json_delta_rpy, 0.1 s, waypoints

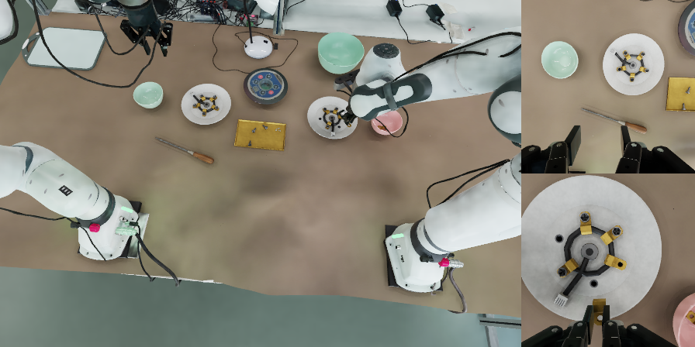R 435 -301 97, 2 0 -100, 55 -84 1, 14. L 422 352 384, 0 0 -100, 2 -100 0, 46. Camera -230 -12 1044, 40 3 -92, 9 -100 1

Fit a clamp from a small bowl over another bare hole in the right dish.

{"right": {"position": {"x": 11.9, "y": 15.9, "z": -8.2}, "rotation": {"roll": -0.2, "pitch": 1.4, "yaw": 3.1}, "grip": 0.00}, "left": {"position": {"x": 0.0, "y": 0.3, "z": 0.1}, "rotation": {"roll": 0.1, "pitch": 0.0, "yaw": -0.6}}}
